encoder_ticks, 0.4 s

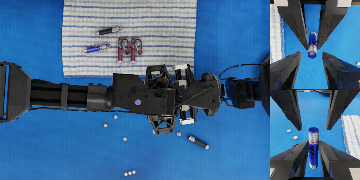R joints 8 33 61 2 -93 0, -44 -71 61, -10 99 -2, 99 10 1, 12. L joints -5 42 -37 0 86 -11, -44 -72 97, 1 2 -100, -99 -12 -1, 28. Camera -20 -14 860, 0 -1 -100, -2 -100 1
2137,2419,2744,2068,991,2047,12,1995,2524,1625,2045,3028,1921,28

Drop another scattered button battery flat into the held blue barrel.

2114,2416,2740,2064,997,2046,0,1972,2516,1594,2041,3058,1874,28
